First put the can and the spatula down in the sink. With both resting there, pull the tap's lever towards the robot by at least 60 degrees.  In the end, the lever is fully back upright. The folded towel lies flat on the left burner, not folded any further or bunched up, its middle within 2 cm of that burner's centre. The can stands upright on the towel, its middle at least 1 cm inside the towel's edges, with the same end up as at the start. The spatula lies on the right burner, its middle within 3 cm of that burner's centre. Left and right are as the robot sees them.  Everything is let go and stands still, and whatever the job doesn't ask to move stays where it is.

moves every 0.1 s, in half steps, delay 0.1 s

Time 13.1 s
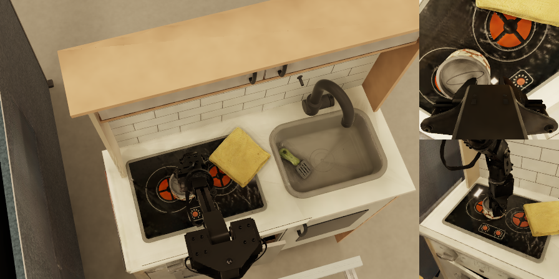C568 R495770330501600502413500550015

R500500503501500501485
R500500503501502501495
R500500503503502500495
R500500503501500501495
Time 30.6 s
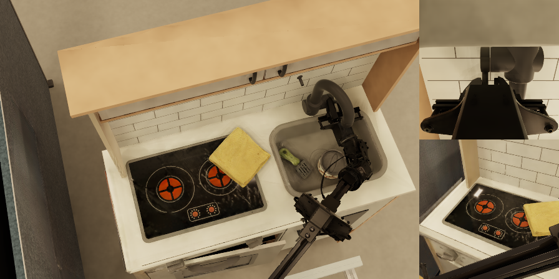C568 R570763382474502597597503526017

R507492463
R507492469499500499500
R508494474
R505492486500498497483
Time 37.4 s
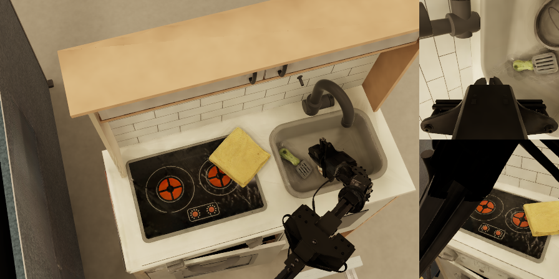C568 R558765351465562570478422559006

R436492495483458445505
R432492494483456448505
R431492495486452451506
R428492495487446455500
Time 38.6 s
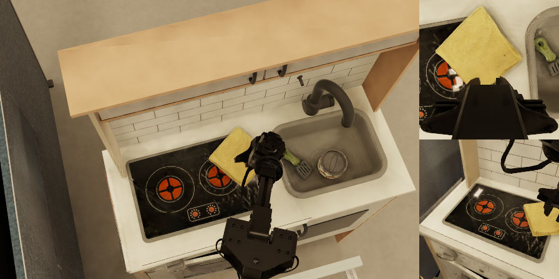C568 R526762345487597521402490483021

R433500492488434481500
R436502492490438482500
R452514496491448486500
R463524496491458492500
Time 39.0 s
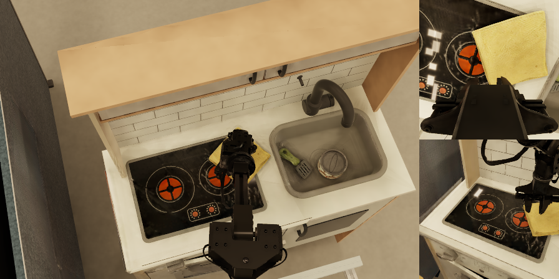C568 R515762343494599509417500444023

R477528498490470496500
R484532496487476496500
R493522499493486496500
R494512500497494497500
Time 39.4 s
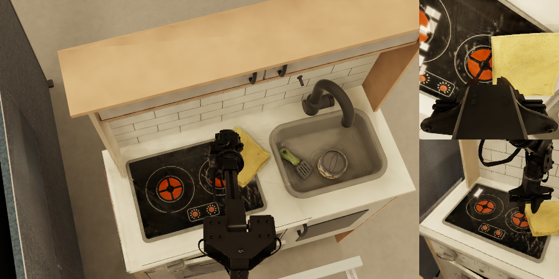C568 R512765343496600502430498429023

R496504502
R496504502
R497504500
R497504500
R497504500
hold
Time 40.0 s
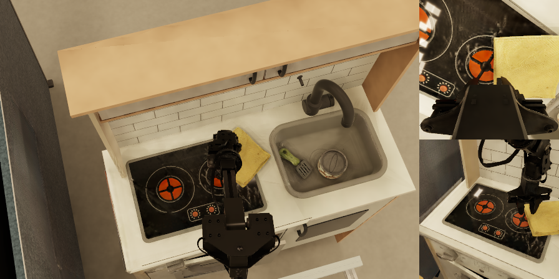C568 R511766343496600501431498428023

hold
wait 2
R499508501
R500518500
R499524499
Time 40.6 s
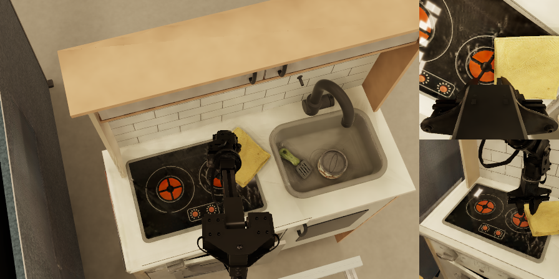C568 R511767343496600500431498427023

R499526499
R500522497
R500520497
R500512497499500501477
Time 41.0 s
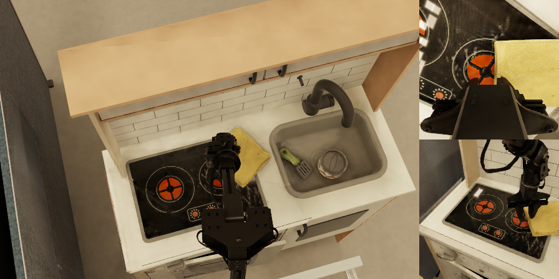C568 R511771343497600500431498427023

R500506497499500501477
R501502499500500500489
hold
hold
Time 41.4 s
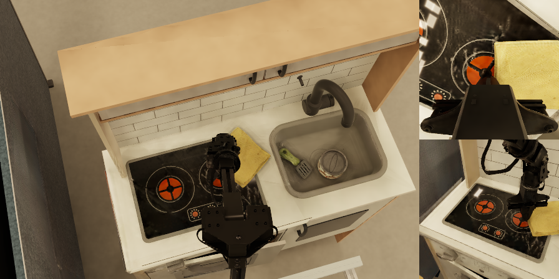C568 R511772343497600500432498427000

hold
hold
hold
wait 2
R500500500500500500526
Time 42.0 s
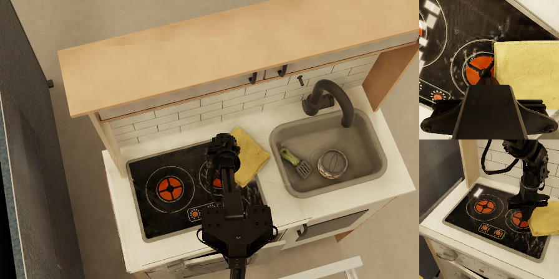C568 R511772343497600500432498427000

R500502500500502500526
R500502500500500500519
hold
hold
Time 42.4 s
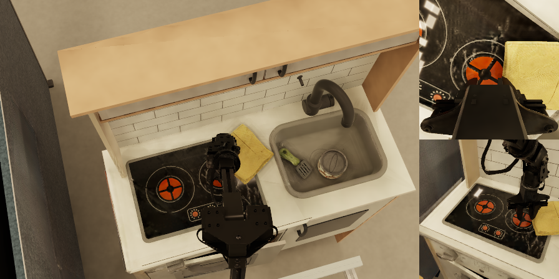C568 R511772343497600501432498427025

hold
hold
R500504500
R500510500
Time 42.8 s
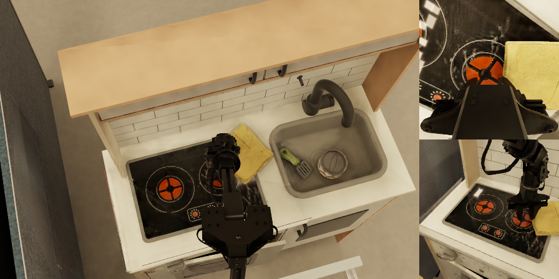C568 R511772343497600501432498427025

R500508497499500501474
R501502499500500500474
R500498500500500500487
hold
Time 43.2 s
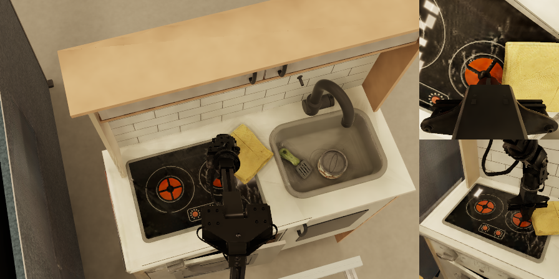C568 R511773343497600501432498427000

hold
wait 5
R503486503
R506470505
R513474518500500500516
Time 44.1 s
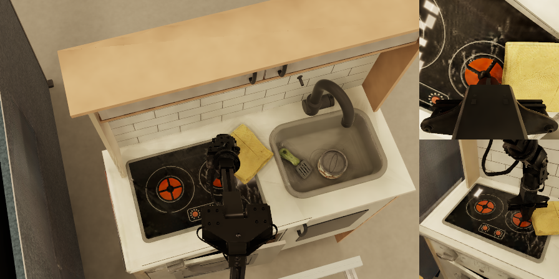C568 R511773343497600500432498427000

R519482526503500500516
R518490522503502500524
R512496508500502500514
R504500501500500500508
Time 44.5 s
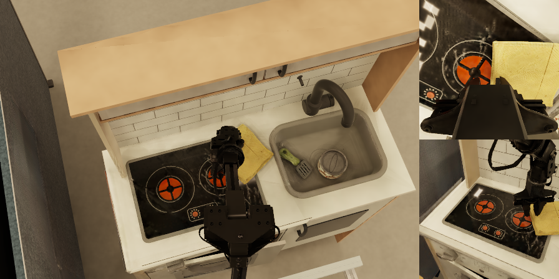C568 R513769347497600501432499427023

hold
hold
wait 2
R500508500
R500516500
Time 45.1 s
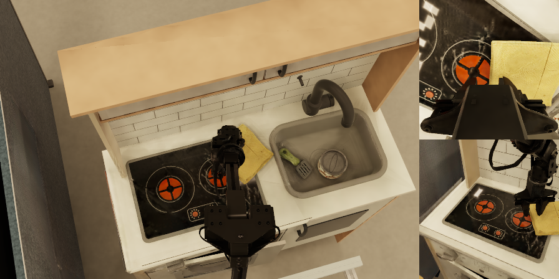C568 R513769347497600501432499427028

R501518499
R500518500
R499510501500500500472
R499504499500500500472
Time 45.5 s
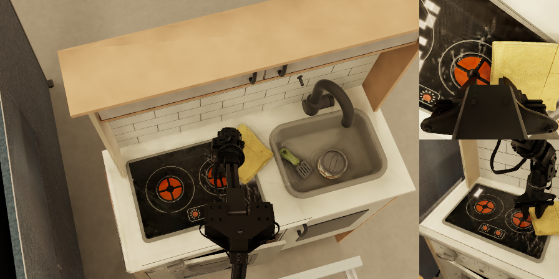C568 R514772346497600500432498427022

R499502499500500500485
R499502499500500500492
R500502500500500500492
R500502500500500500492
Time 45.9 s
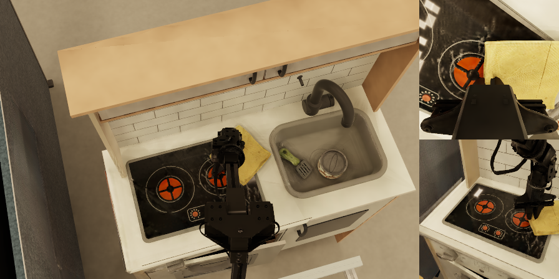C568 R514772346497600500432498427009

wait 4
R483494492
R468486487
R450484478
R430490467
R421490467
R421492467500494500492
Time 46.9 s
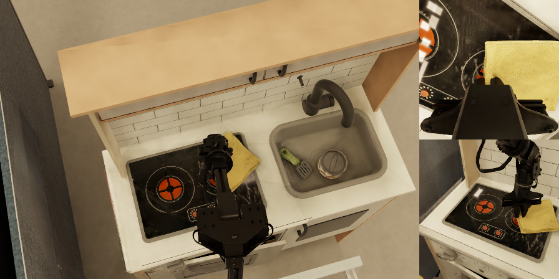C568 R505772342497600499430497429009

R423490469
R424492467
R424492467503494500492
R424492467503494500492
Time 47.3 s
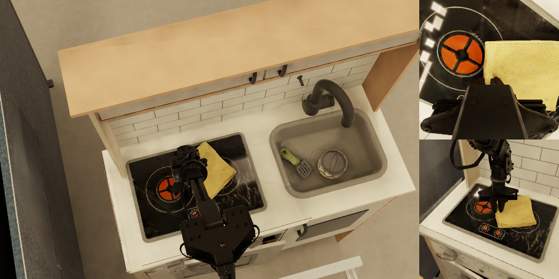C568 R492772336496600498430496429009

R424492467503494500492
R427494467503494500492
R438496472503494500492
R454500479501494499492
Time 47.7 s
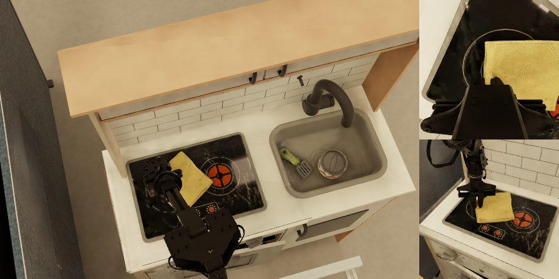C568 R479772330497600499430497429009

R476500488
R491496495
R497494500
R499496501
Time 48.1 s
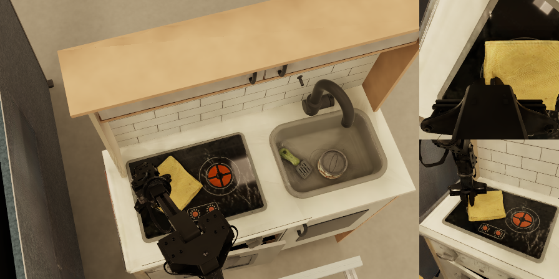C568 R475772328497600499431497427009

R497496500
R497494500
hold
hold
R500498500500500500514
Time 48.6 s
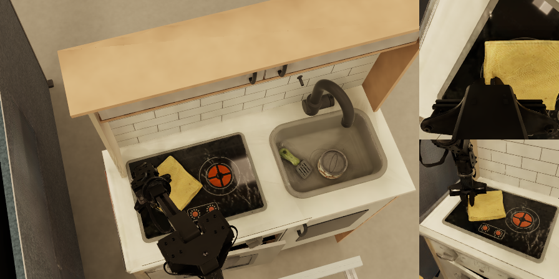C568 R474772328497600500431498427009

R500500500500500500514
R500500500500500500512
hold
hold
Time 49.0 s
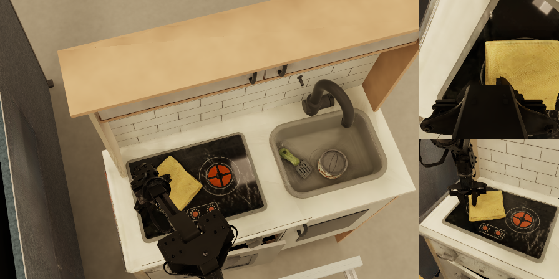C568 R474772328497600500432498427022

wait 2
R507484501
R516468504
R547464511
R576470519
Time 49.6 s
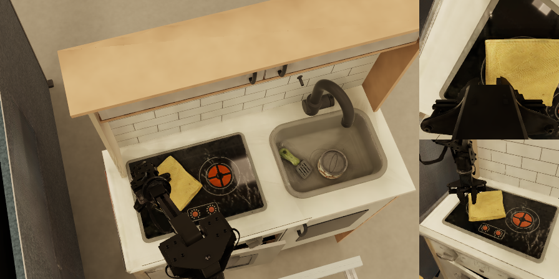C568 R475769328497600501433498426022

R614486525500506500500
R634496530500510500500
R645500529500512500500
R647500528499510501500
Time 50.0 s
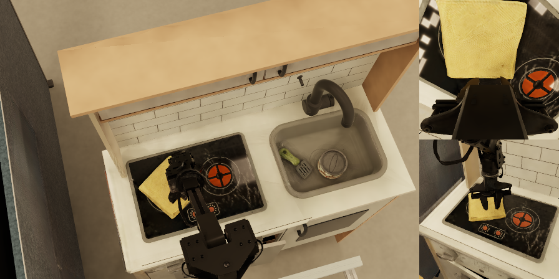C568 R498766334498600500435499424022

R645500526500510503500
R644502528501512501500
R644502528501512501500
R644506525499512501500
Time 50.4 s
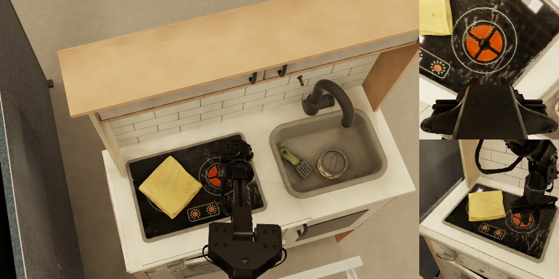C568 R521766339497600502434500425022

R645506524499512501505
R646508522499510501505
R641510519499510501500
R638514520499510501500
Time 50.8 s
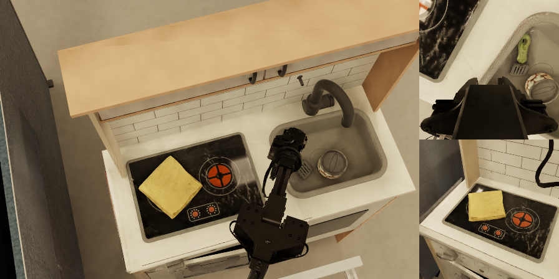C568 R547766345498600502433500426026

R612530515500508503500
R588546508500508503500
R548564501497506503500
R521572498
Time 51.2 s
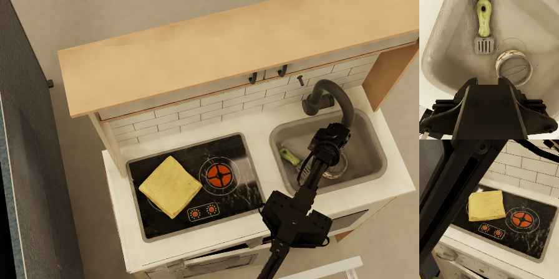C568 R567771348498600502430500428026

R508562497
R507546498
R504522501
R503510500
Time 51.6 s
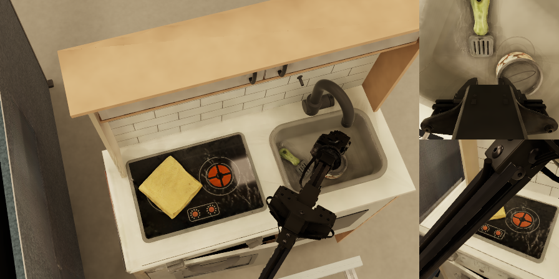C568 R568781348496600499430497429026

R503504500
R503502500
hold
hold
hold
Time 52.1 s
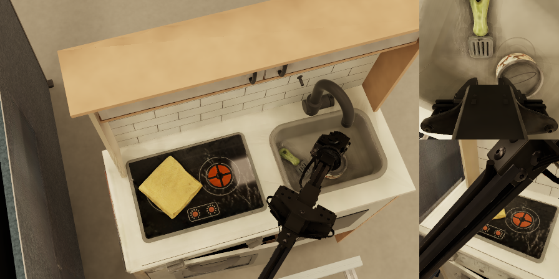C568 R568782348496600500430497429026

hold
hold
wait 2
R500512503
R500524500
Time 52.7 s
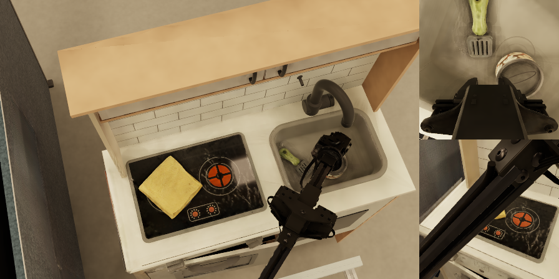C568 R569782348496600501429498429026

R499532499
R499530499
R499518499499500501474
R497512497499500501474
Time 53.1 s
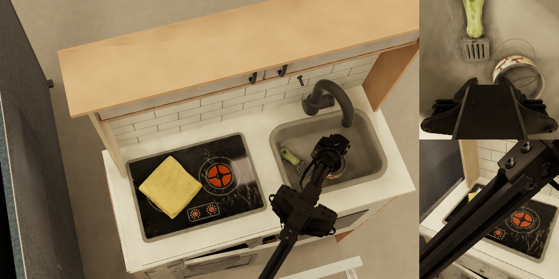C568 R569786349497600502429499429020

R496510493497498503486
R494508495
R494508495
R494508495
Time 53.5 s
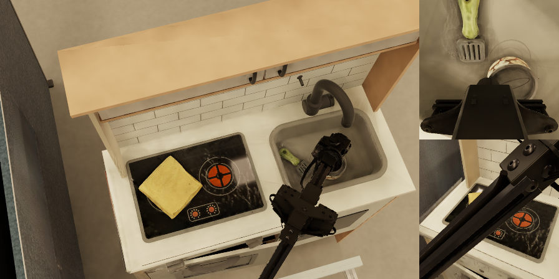C568 R570786350497600503430500429000

R496506496
R496506496
R497504497
R497504497
R497504497
R500504497
R500504497
hold
R499484499
R499464499
R510466501501500499516
R520466508503500497516
R520474508503500497532
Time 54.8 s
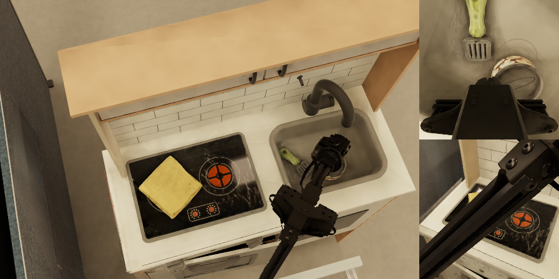C568 R569786348495600500430496429009

R516478507504502496522
R513476509505500494512
R510478510506500497500
R510478510506500497500
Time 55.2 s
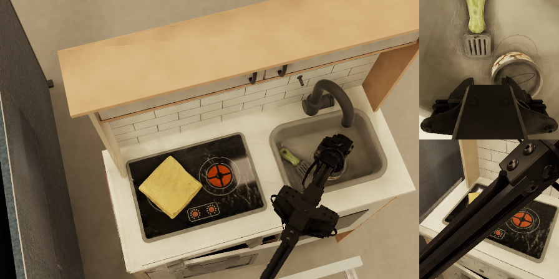C568 R570785348495600499430496429036

R510478510504500496500
R509484508
R504496504
R502506504
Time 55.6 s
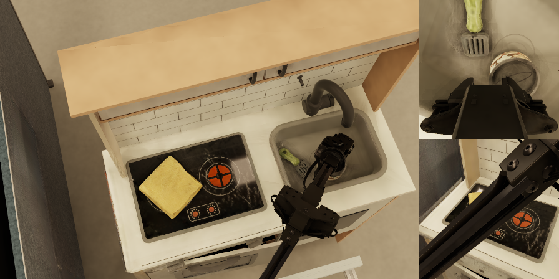C568 R570784348495600500429496429036

R501516501
R501520501
R500518500
R501522499
R500516500500500500464
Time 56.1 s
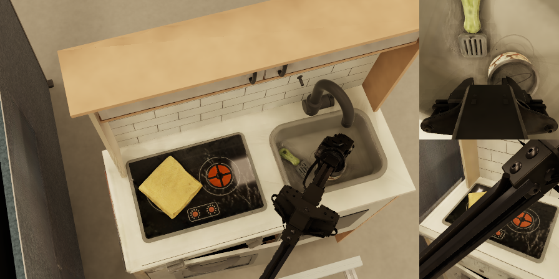C568 R570786348495600500429497429036

R499510499500500500464
R500506500501500499478
R500504500500498500495
R500504500500500500495
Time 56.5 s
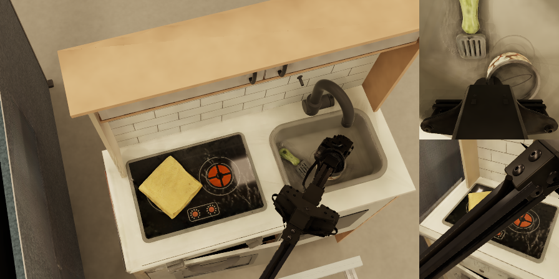C568 R571787348496600501429498429006

R499504499500500500495
R499504499
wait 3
R497486500
R496468499
R494436500
R492412500
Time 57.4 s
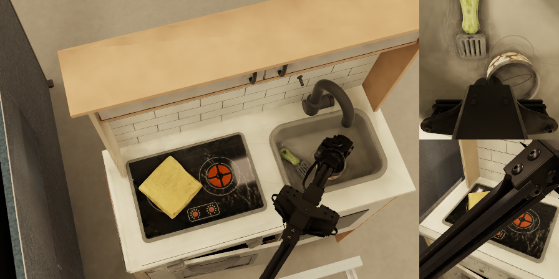C568 R570785348496600501430498429006

R477394501
R463390498
R436416489
R409440489
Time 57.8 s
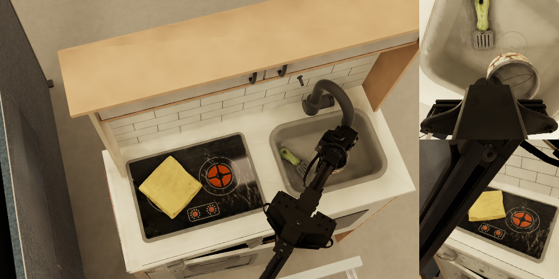C568 R567768347496600502428498431006

R383466484
R371480483500494500495
R365484483501492499495
R364486482501492499495
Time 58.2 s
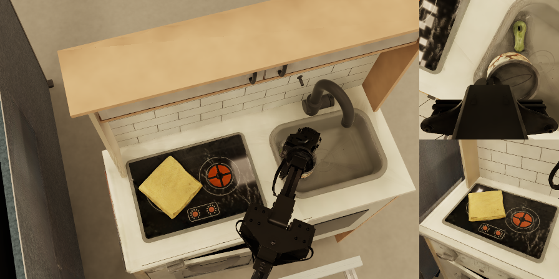C568 R546764342495600500427496432006

R364486482501492499495
R365488480501492499495
R363490479501490499495
R362490478501490499495
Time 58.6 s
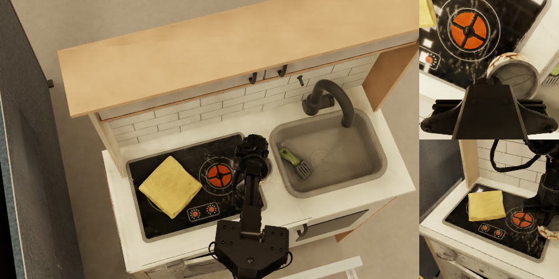C568 R521763338495600499426496432006

R363488476503490500495
R363490476503490500495
R368492475503490500495
R370492475501490499495
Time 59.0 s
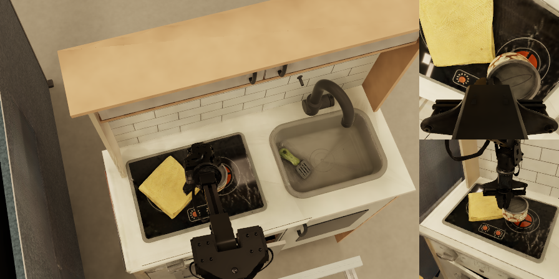C568 R494762333496600499427497432006

R393496479501492499495
R412502483500490500495
R447518486500492500495
R471526492
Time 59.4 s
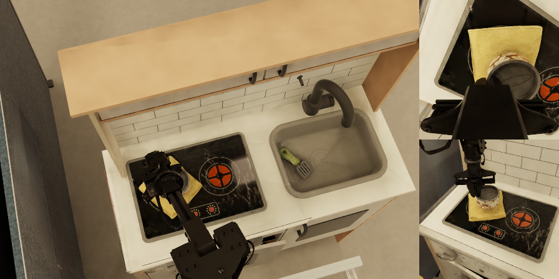C568 R478762329496600500429498430006

R487526493
R494524497
R497512497
R497504497
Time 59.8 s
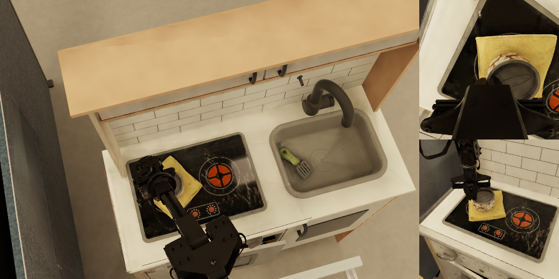C568 R477766330496600501429498430006

hold
R497502497
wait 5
R497500500500500500514
R500502500500500500514
R500502497499500499511
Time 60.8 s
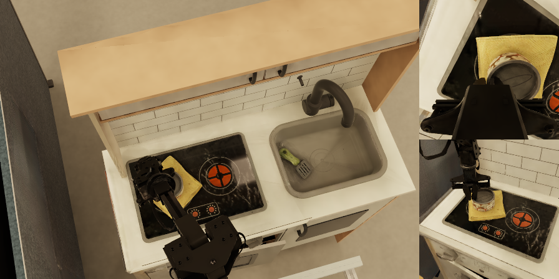C568 R476766329497600501429498429012

hold
R503496503
R501498501
hold
R509482503502500504500
R514466505506500508500
R544468514510498512500
